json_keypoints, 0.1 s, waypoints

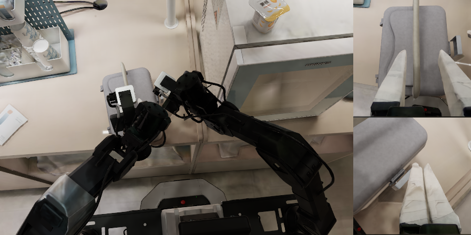R 422 53 206, 66 51 -56, 73 -63 28, 0. L 348 143 255, 78 12 -61, 14 -99 -1, 39. Camera 41 51 1018, 32 -3 -95, -10 -99 0
{"right": {"points": [343.4, -8.7, 272.7, 414.8, 58.8, 203.0, 429.3, 46.2, 208.6]}, "left": {"points": [254.3, 128.5, 328.7, 352.2, 113.4, 254.9, 343.8, 172.0, 255.4]}}

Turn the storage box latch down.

{"right": {"points": [347.3, -1.6, 239.1, 418.5, 65.7, 169.1, 433.1, 53.1, 174.6]}, "left": {"points": [254.2, 130.1, 328.0, 352.5, 114.2, 255.0, 344.6, 172.0, 255.1]}}
